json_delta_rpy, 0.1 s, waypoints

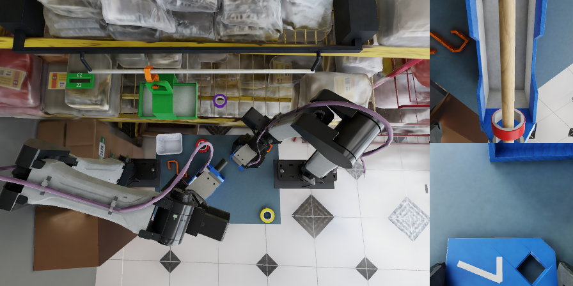R 43 -89 -44, -47 47 -75, 70 71 1, 71. L -81 74 158, 0 1 -100, -67 -74 0, 90. Camera 0 -4 775, 13 2 -99, 1 -100 -2

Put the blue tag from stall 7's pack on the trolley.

{"right": {"position": {"x": -0.2, "y": -0.7, "z": 0.1}, "rotation": {"roll": -0.4, "pitch": 0.2, "yaw": -0.3}, "grip": 0.96}, "left": {"position": {"x": 0.0, "y": -0.9, "z": 0.5}, "rotation": {"roll": -0.3, "pitch": 0.0, "yaw": -0.2}}}
